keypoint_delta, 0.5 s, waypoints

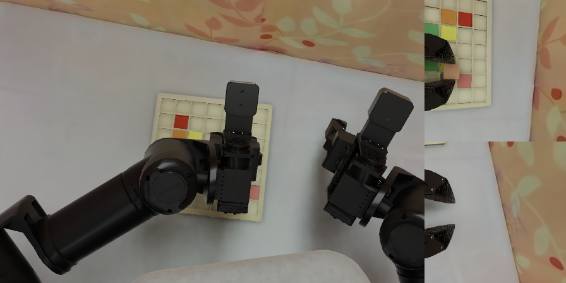R 248 946 199, 23 84 49, 90 1 -44, 33. L 38 981 192, 4 91 42, 99 1 -12, 23. Camera 1013, 0 98 19, 100 0 0

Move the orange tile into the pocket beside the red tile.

R500500500496500502504500498 L512505492498500501507501500
